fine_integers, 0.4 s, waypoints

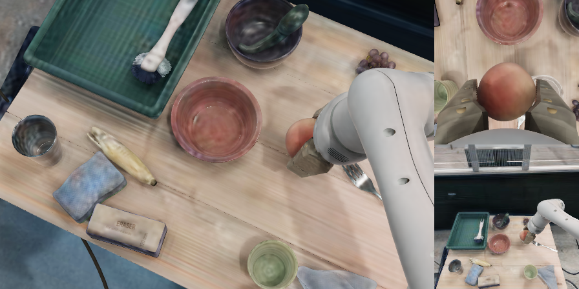R 547 -125 183, 3 32 -95, 100 -8 0, 79. Camera 208 -121 1101, 29 13 -95, 41 -91 0
54702,-12548,18306,-21346,-19658,-3564,7904

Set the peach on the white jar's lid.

59253,-14425,18056,-22695,-18150,-3958,3896
